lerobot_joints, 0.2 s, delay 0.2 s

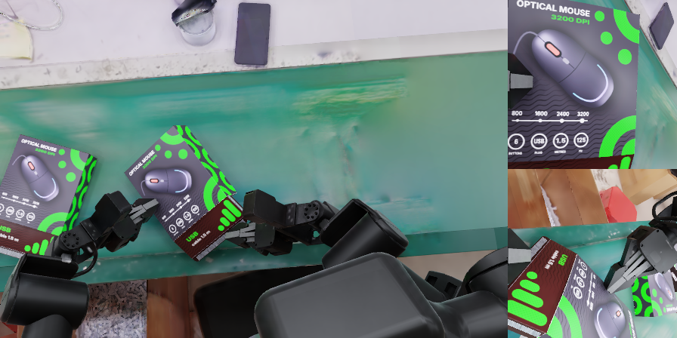R joints 15 -11 42 -141 28 71 52, 208 78 115, 13 75 -64, 89 -37 -26, 0. L joints 25 52 2 -121 12 24 -49, 320 230 73, 27 -66 -70, -92 -38 -1, 0. Camera 158 56 1080, 17 -5 -98, -29 -96 0
{"right_j1.pos": 15.1, "right_j2.pos": -11.1, "right_j3.pos": 41.7, "right_j4.pos": -141.0, "right_j5.pos": 28.2, "right_j6.pos": 70.9, "right_j7.pos": 51.8, "right_grip.pos": 0, "left_j1.pos": 25.2, "left_j2.pos": 52.3, "left_j3.pos": 1.8, "left_j4.pos": -120.9, "left_j5.pos": 11.8, "left_j6.pos": 23.6, "left_j7.pos": -48.8, "left_grip.pos": 0}

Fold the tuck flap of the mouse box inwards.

{"right_j1.pos": 15.3, "right_j2.pos": -11.7, "right_j3.pos": 41.0, "right_j4.pos": -140.9, "right_j5.pos": 24.6, "right_j6.pos": 70.8, "right_j7.pos": 49.4, "right_grip.pos": 0, "left_j1.pos": 25.5, "left_j2.pos": 52.2, "left_j3.pos": 1.4, "left_j4.pos": -120.5, "left_j5.pos": 11.4, "left_j6.pos": 24.3, "left_j7.pos": -48.4, "left_grip.pos": 0}
